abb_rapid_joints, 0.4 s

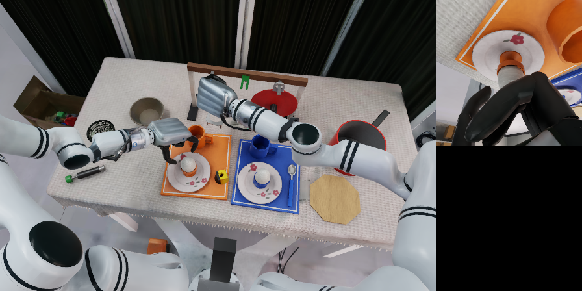R joints 59 -93 48 -90 162 -12 28, 487 67 215, 48 -7 -87, 17 99 1, 35, tips -23 98 118, -41 127 136, -37 79 86, -44 88 62, -63 86 55. L joints -46 -65 -6 -97 97 33 -6, 343 155 98, -34 -36 -87, 73 -68 0, 53, tips 7 88 123, 25 132 144, 24 83 82, 40 84 70, 57 81 61. Camera 5 1 834, 47 7 -88, 15 -99 0
T_ROB_R: MoveAbsJ [59.1,-92.7,47.6,-90.3,162.4,-11.8,27.5], vmax, fine, tool0;
T_ROB_R: g_MoveTo 35.4;
T_ROB_R: Set_thumb [-23.2,98.1,117.6];
T_ROB_R: Set_index [-40.6,126.9,136.1];
T_ROB_R: Set_middle [-36.9,78.9,86.1];
T_ROB_R: Set_ring [-44.1,87.6,62.0];
T_ROB_R: Set_little [-63.3,85.8,54.7];
T_ROB_L: MoveAbsJ [-45.8,-64.6,-5.7,-97.2,97.1,33.0,-5.9], vmax, fine, tool0;
T_ROB_L: g_MoveTo 52.9;
T_ROB_L: Set_thumb [6.9,88.3,122.9];
T_ROB_L: Set_index [25.0,131.8,144.0];
T_ROB_L: Set_middle [24.2,83.2,81.8];
T_ROB_L: Set_ring [39.9,83.9,69.9];
T_ROB_L: Set_little [57.1,81.4,60.7];

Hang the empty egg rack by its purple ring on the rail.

T_ROB_R: MoveAbsJ [61.7,-96.2,50.6,-79.5,158.4,-0.4,28.5], vmax, fine, tool0;
T_ROB_R: g_MoveTo 0.0;
T_ROB_R: Set_thumb [-23.3,98.0,117.8];
T_ROB_R: Set_index [-40.6,126.3,136.0];
T_ROB_R: Set_ring [-44.2,87.6,62.0];
T_ROB_R: Set_little [-63.3,85.8,54.8];
T_ROB_L: g_MoveTo 59.4;
T_ROB_L: Set_thumb [6.9,88.4,122.6];
T_ROB_L: Set_index [25.0,131.4,144.0];
T_ROB_L: Set_middle [24.1,83.2,81.6];
